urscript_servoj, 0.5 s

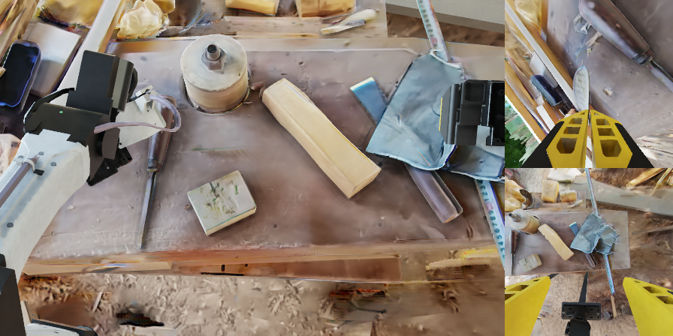R joints -12 76 97 -85 -6 -10, 270 -268 318, 46 2 -89, 1 -100 -1, 94. L joints -9 83 52 -39 -18 50, 311 236 98, 36 27 -89, -74 -50 -45, 1. Camera -32 -10 927, 35 2 -94, 5 -100 0
servoj([-0.2016, 1.3349, 1.6999, -1.4770, -0.1024, -0.1800]) # right
rq_move(0) # right
servoj([-0.1601, 1.4572, 0.9040, -0.6879, -0.3208, 0.8655]) # left
rq_move(252) # left

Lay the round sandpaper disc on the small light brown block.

servoj([-0.1741, 1.4276, 0.9082, -0.7005, -0.3294, 0.8458]) # left
rq_move(255) # left
